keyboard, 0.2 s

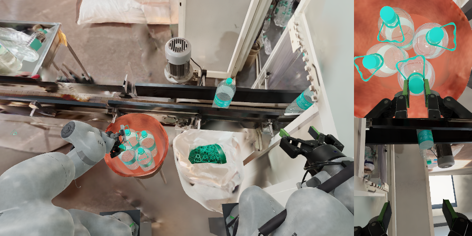R 368 579 245, -9 54 83, -100 -2 -9, 87. L -288 994 327, 32 94 11, 32 1 -95, 27. Camera 1115, 0 89 45, 100 0 0

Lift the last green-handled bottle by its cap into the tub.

L> d1 f9 s1 x26
